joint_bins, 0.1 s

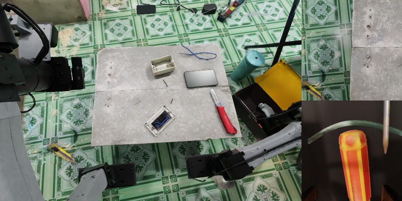R joints -68 159 102 -42 1 -88, 151 -589 -207, -7 14 -99, 33 -93 -15, 60. L joints 12 77 98 -83 6 12, 277 249 297, 46 0 -89, -2 -100 -1, 98. Camera 79 64 668, 29 -7 -95, -10 -99 4

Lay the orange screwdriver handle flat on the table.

129 124 120 139 130 127 154 128 128 128 128 128 128 255
